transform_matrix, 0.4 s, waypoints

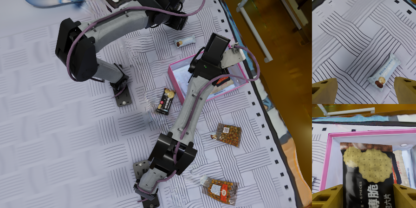R 420 158 157, 64 19 -74, 15 -98 -12, 50. L 307 398 164, 50 37 -78, 68 -73 9, 62. Camera 105 -24 804, 4 15 -99, 96 -28 0
right matrix: 0.751 0.147 0.644 0.420 0.028 -0.981 0.190 0.158 0.660 -0.124 -0.741 0.157; gripper: 0.050
left matrix: 0.540 0.676 0.501 0.307 0.571 -0.732 0.372 0.398 0.618 0.086 -0.781 0.164; gripper: 0.062

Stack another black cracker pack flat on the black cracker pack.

right matrix: 0.826 0.127 0.550 0.422 0.105 -0.992 0.072 0.154 0.554 -0.001 -0.832 0.072; gripper: 0.048
left matrix: 0.480 0.698 0.531 0.309 0.567 -0.709 0.420 0.413 0.669 0.099 -0.736 0.181; gripper: 0.063
